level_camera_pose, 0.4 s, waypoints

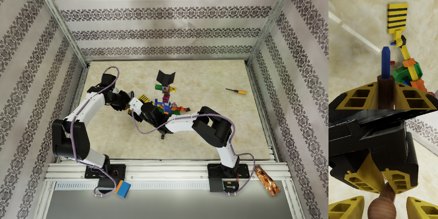R -179 823 477, -70 33 63, 60 -22 77, 44. L -205 827 500, 44 85 30, 60 -53 60, 17. Camera 966, -2 87 49, 100 2 0
R455706369430533563560478577044 L449707375544585530560447560017

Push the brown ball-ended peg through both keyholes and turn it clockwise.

R456706369431534563559478577000 L449707375544585530560447560000
